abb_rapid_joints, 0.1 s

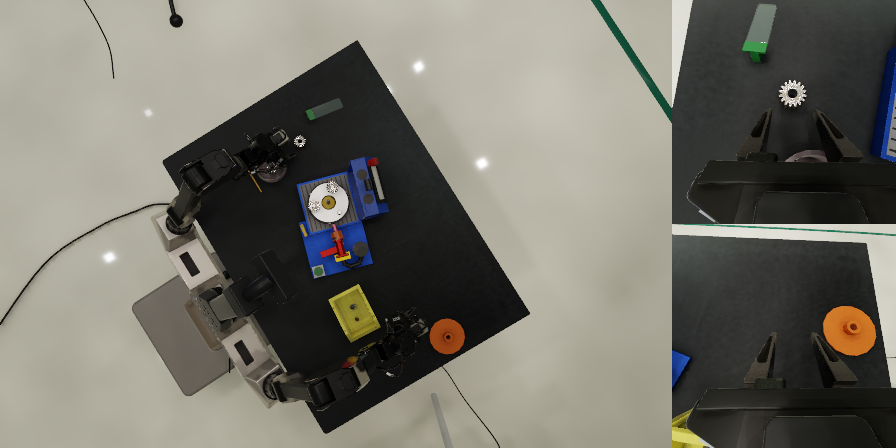R joints -11 90 -56 -28 10 -3, 491 -367 105, 80 5 -59, 6 -100 -1, 50. L joints 6 93 -35 -47 -8 0, 429 363 49, 76 1 -65, 0 -100 -1, 61. Camera 382 -31 1459, 3 5 -100, 85 -52 0
T_ROB_R: MoveAbsJ [-10.9,90.1,-55.6,-28.3,10.0,-3.5], vmax, fine, tool0;
T_ROB_R: g_MoveTo 49.6;
T_ROB_L: MoveAbsJ [6.0,93.4,-34.8,-46.7,-8.2,-0.4], vmax, fine, tool0;
T_ROB_L: g_MoveTo 61.3;

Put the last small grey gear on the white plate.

T_ROB_R: MoveAbsJ [-14.7,92.7,-55.7,-30.8,13.1,-3.5], vmax, fine, tool0;
T_ROB_L: g_MoveTo 61.5;
